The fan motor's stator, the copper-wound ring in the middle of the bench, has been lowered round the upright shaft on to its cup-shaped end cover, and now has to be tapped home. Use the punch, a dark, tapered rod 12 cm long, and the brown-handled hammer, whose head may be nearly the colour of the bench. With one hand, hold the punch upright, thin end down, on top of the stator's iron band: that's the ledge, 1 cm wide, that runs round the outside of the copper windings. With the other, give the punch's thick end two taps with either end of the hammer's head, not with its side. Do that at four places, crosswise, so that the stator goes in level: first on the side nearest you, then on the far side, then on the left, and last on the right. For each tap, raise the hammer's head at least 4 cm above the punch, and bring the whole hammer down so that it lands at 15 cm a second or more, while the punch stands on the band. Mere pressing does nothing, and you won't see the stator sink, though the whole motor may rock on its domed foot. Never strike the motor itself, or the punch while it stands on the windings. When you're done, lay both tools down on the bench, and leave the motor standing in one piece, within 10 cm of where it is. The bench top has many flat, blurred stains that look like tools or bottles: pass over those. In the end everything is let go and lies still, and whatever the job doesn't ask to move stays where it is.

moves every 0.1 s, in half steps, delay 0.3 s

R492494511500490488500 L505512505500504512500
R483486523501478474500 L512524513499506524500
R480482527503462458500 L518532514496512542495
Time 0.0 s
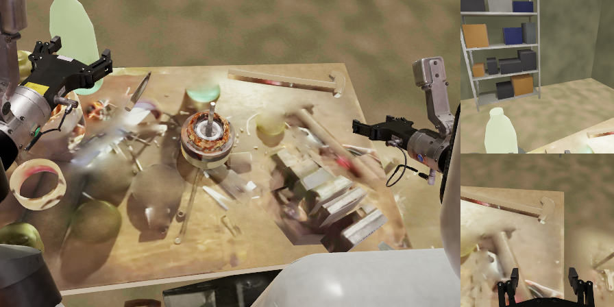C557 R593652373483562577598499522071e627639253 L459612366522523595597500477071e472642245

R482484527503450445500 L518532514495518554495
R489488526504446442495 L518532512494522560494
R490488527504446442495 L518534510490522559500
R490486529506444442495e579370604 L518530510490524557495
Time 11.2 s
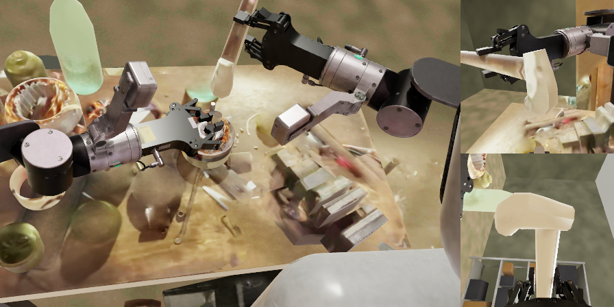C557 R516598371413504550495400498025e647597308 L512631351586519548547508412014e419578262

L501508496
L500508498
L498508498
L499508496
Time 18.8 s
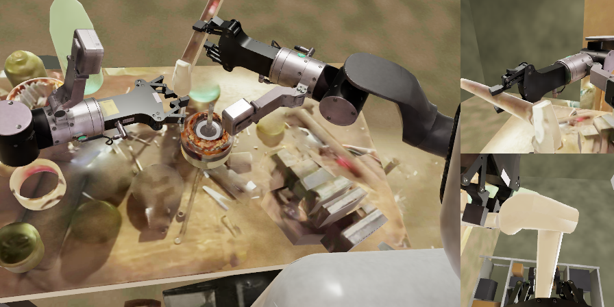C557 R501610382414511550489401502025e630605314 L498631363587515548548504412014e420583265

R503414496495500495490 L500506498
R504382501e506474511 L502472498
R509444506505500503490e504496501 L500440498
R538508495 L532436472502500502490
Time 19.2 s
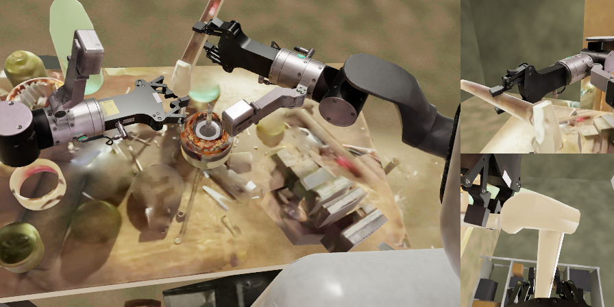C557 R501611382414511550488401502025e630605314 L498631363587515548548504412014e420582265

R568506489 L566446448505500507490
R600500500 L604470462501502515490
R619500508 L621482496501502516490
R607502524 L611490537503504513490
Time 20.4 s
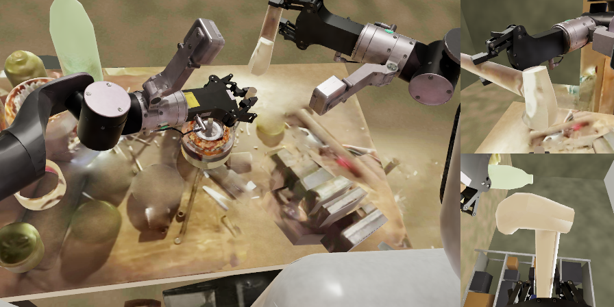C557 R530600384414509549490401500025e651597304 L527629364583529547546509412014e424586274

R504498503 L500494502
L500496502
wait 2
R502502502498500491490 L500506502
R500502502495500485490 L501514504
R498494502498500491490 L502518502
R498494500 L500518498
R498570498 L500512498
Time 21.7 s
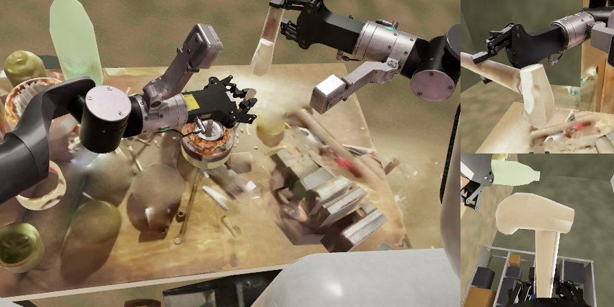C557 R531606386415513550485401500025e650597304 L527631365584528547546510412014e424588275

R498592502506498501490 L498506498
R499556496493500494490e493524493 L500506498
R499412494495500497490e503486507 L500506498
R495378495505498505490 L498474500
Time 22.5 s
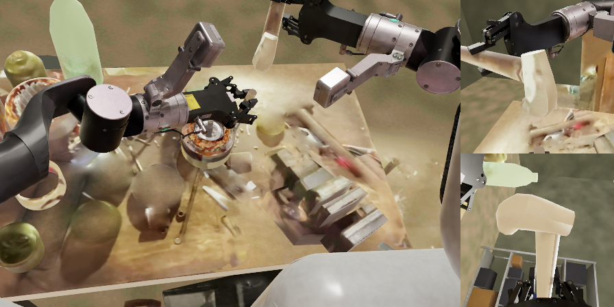C557 R531599385414515549484401502024e650598304 L527630365583530547547508412014e424587275

L502484502
L502484502
L501484504
L500488502
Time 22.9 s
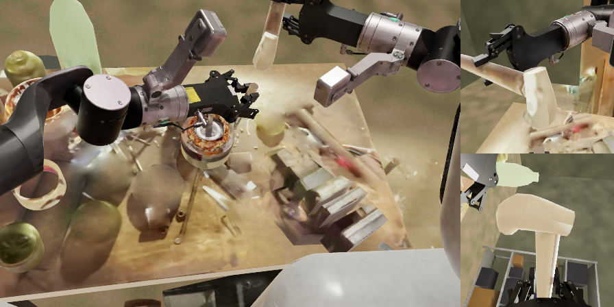C557 R531598385415515550483401502024e650597305 L527627364583530547547508412014e423585274

L500492502
L500496500
hold
hold
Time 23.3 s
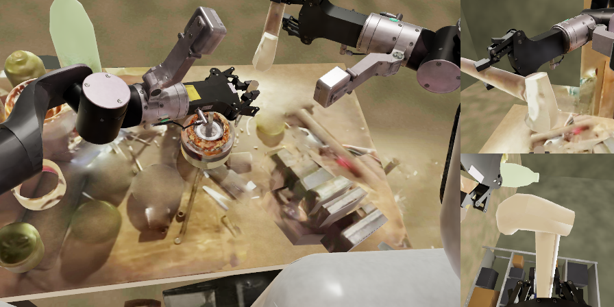C557 R531599385415516550483401502024e650597305 L527625365583529547547508412014e423585274

hold
R518510504504494491490 L501492476
R537522508508488481490 L500486451
R546532514513484466490 L489494432496508520490
R544536515517478455490 L480504427494514540490
R536534513518474453490 L475502442495516544490
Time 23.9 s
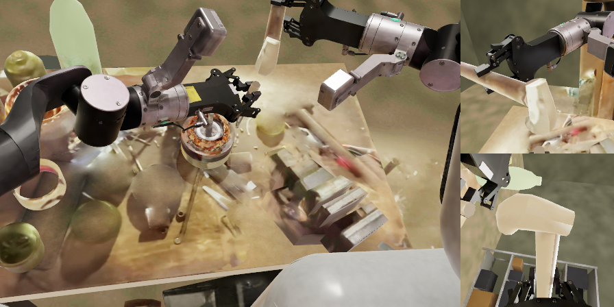C557 R532600384413518546479402499024e651596305 L527623362584528547546509412014e422584272

R534538515518474453490 L473506452495518544490
R530544512520474453490 L470514459495518546490
R529546510520474453490 L469518461495516546490
R527552510518474453490 L468524465495516546490
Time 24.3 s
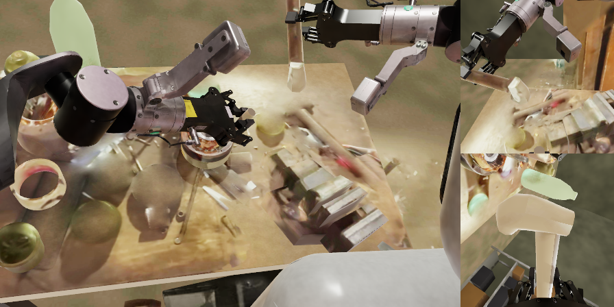C557 R541609386416542534451415482024e651589307 L523625348577552536534515407014e420578266

R523554509518474453490 L470528465495518546490
R519558508518474453490 L470536467493520545490e512502541
R517560506518472453490 L470544467490520547490e517502548
R515564505516472452490 L471546474493518545490
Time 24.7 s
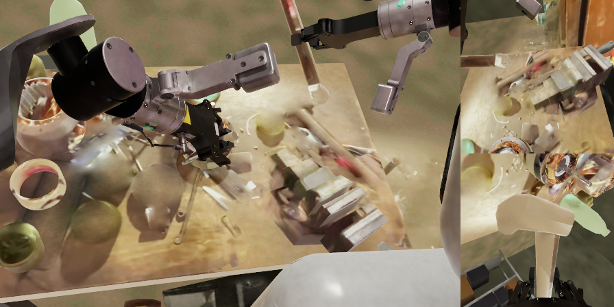C557 R547620387429566526430441460024e646585313 L515630340558577525516519403014e420575268

R515566505516474452490e464466527 L470550476493518545490
R513568505518474453490e462458527 L470558476491518545490
R517568506518472451490 L469560479490518547490
R515572505518472451490 L469564483490518547490
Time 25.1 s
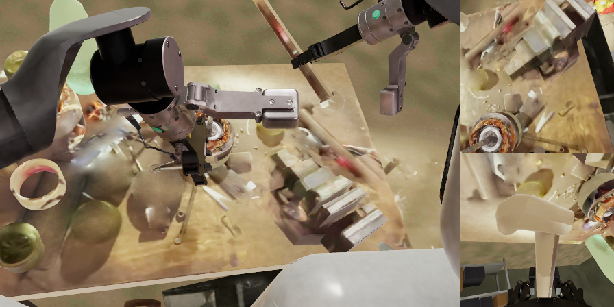C557 R551633388451584524425474439024e639581318 L508639334531594515497517401014e424574278

R512576502518472451490 L472568486490518547490
R510590500512480464490e451482521 L474580489492514537490e561476572
R508602502507488477490e458490516 L477588491494512527490e554490556
R515588505505494487490 L478576496496506518490
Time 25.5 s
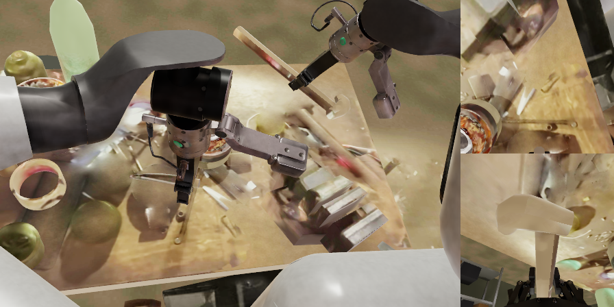C557 R554647389477593529436508423024e630576323 L502651331500600507480507402014e431571292

R511570504 L489562496498502508490
R508540502 L493538496
R506516501e491498502 L495516495
R503502505e493492503 L496506499
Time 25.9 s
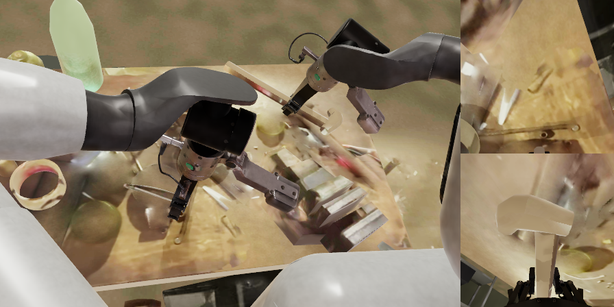C557 R555665389487594532445520419024e623576326 L498665330484599505473501404014e440569301

R503498507 L496504499
R503498505 L496504499
R503500505 L496504499
R504500503
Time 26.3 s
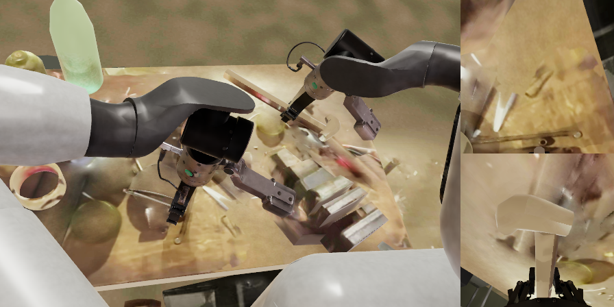C557 R555668389488594531445520419024e622577326 L498668329484599504473500404014e440571302

hold
hold
hold
R500506500 L500510500
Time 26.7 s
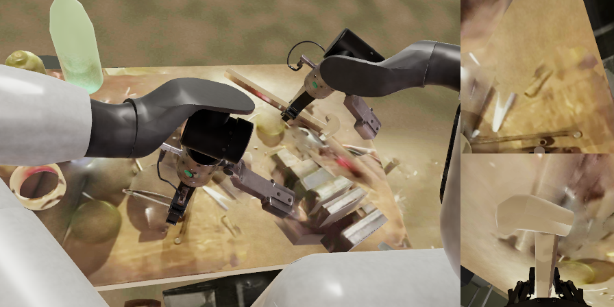C557 R555668389488594532445520419024e622577326 L498669329483599504473500404014e441572302

R500514500 L500518500
R502514500 L500516498
R500510500 L500508498
R500504500500500500524e491484504 L500504498500500500524
R498502498500500500524e489480504 L500500498500500500524
R502494500500500498520 L500496498500500500520e502486502
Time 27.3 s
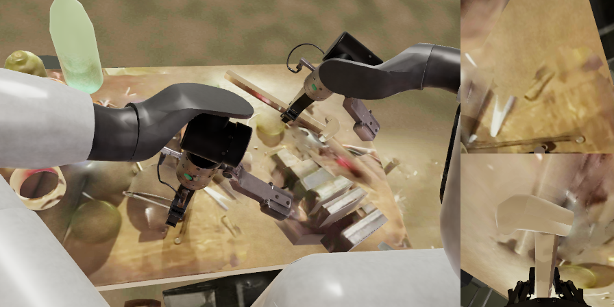C557 R556670390488594532445521419024e622577327 L498671329483598504473500404014e441573302

R501496496498500498505 L500492498500500500505e504482503
R502474490 L502468500
R505450487 L504446499
R504430489 L506428499
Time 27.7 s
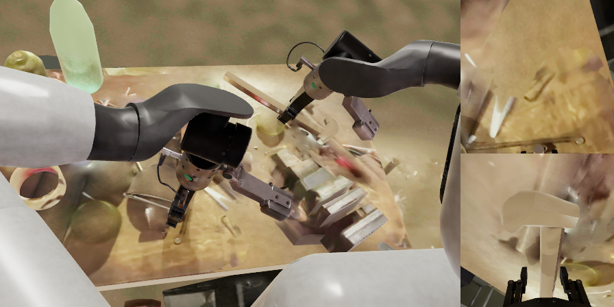C557 R555669390488594532445521419047e621574327 L498671329483598505474500404036e441572303

R504424489e516438493 L508420502
R502442490e507440493 L507436504
R507460497 L507454506e504450493
R507484495 L504476501e505464497
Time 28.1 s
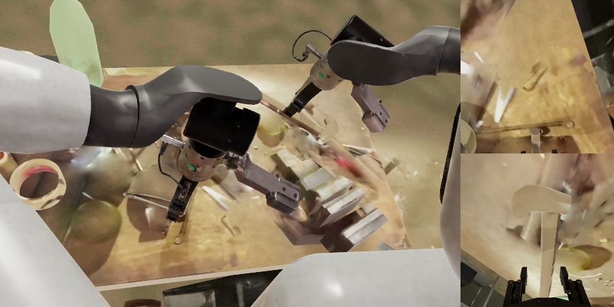C557 R556659388489594531445520419047e623569326 L498661328482598504473499404036e441565302

R505498495 L499490506
R503504495
R503504495
R503504496
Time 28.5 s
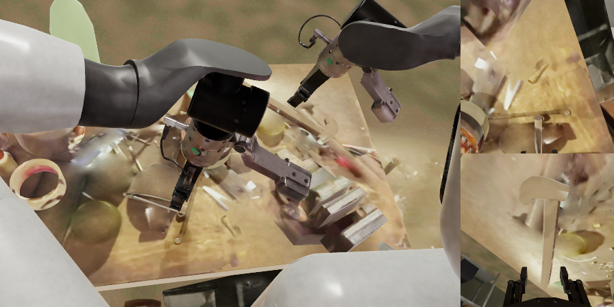C557 R556651387488594532445521419047e624562325 L499653329483598505474500404036e441557301

R502504498
hold
hold
hold
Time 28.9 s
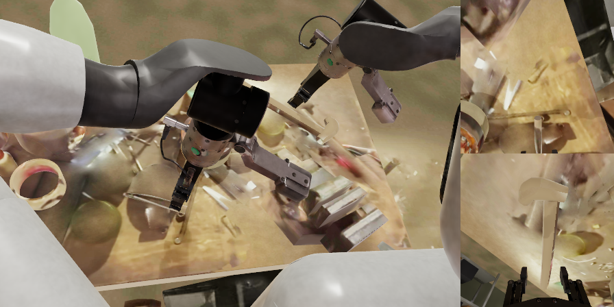C557 R556652387489594532445521419047e625562325 L499653329483598505473500404036e442557301

hold
hold
hold
hold
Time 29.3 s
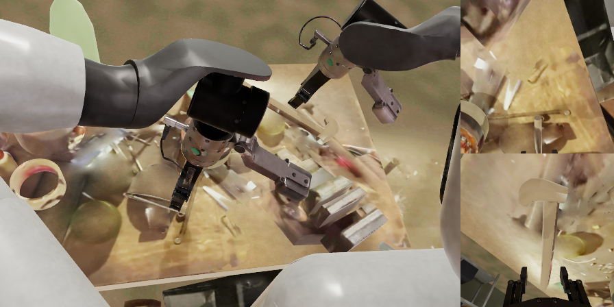C557 R556652387489594532445521419047e625562325 L499653329483598505473500404036e442557301

hold
hold
hold
hold
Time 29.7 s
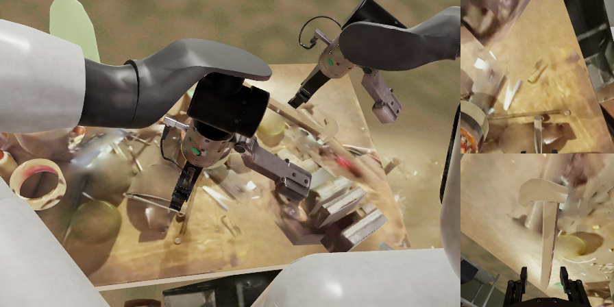C557 R556652387489594532445521419047e625562325 L499653329483598505473500404036e442557301

hold
hold
hold
hold
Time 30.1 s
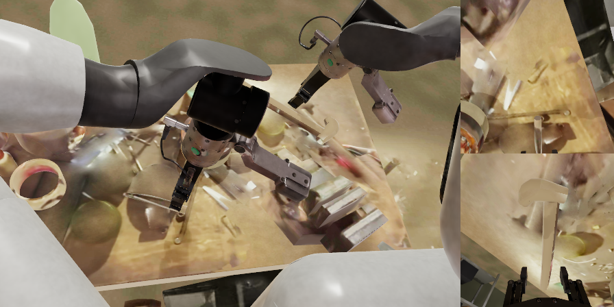C557 R556652387489594532445521419047e625562325 L499653329483598505473500404036e442557301

done
